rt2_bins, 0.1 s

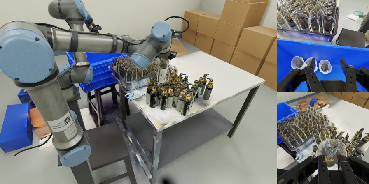R 567 -144 377, 44 58 -68, 80 -60 0, 24. L 365 616 201, 25 -66 -71, -94 -35 0, 65. Camera 122 -864 761, 30 74 -59, 93 -38 0

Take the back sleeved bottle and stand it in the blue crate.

0 120 150 128 127 127 137 255 131 115 144 128 128 123 67
